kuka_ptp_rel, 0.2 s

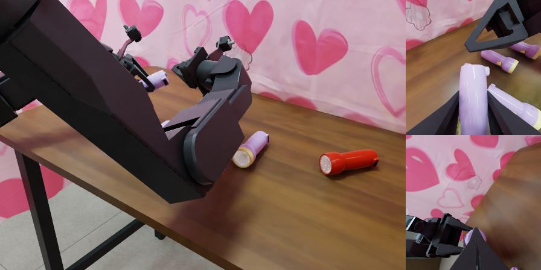R joints -34 15 27 -63 -99 28 68, 505 -34 150, 7 99 -11, 53 -13 -84, 0. L joints 13 -4 -20 103 14 -16 -57, 453 10 115, 65 -53 -54, -64 -77 -2, 35. Camera -177 -638 469, 69 54 -48, 61 -79 0

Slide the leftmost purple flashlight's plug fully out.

R: PTP_REL {A1 0.01, A2 -0.29, A3 0.15, A4 -0.02, A5 0.31, A6 -0.11, A7 -0.31}
L: GRIP(0.0)
